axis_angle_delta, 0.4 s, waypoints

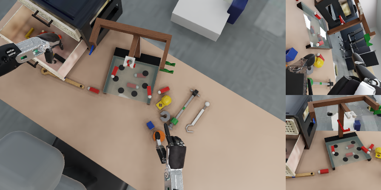R 340 -271 145, 76 62 -20, 40 -20 89, 68, tips 22 -2 163, 10 80 151, -2 34 79, -16 33 80, -26 24 71. L 467 237 74, -4 -1 -100, 100 5 -4, 54, tips -23 7 164, -11 72 149, 2 34 81, 17 32 80, 27 23 72. Camera 226 -231 1097, 21 8 -97, 39 -92 1

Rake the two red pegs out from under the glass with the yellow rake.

right position: 0.0 0.0 0.0; rotation: -0.65 -0.67 0.36 0.1; gripper: 7.3; thumb: 0.0 0.1 0.0; index: 0.0 -0.1 0.0
left position: -0.9 -1.9 -0.5; rotation: 0.61 0.08 -0.79 17.4; gripper: 5.9; thumb: 0.0 0.1 0.0; index: 0.0 0.0 0.0
